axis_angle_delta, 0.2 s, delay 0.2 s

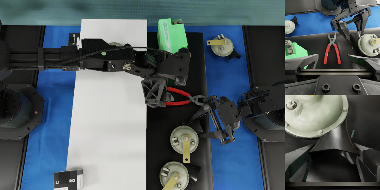R -64 -175 92, -27 81 -52, 95 31 0, 48. L 42 -93 190, -8 -61 -79, -99 13 0, 68. Camera -166 -4 811, 28 0 -96, 1 -100 0

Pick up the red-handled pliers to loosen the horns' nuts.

right position: -0.2 0.9 5.3; rotation: 0.90 0.35 0.27 1.1; gripper: 0.4
left position: 0.0 0.0 0.0
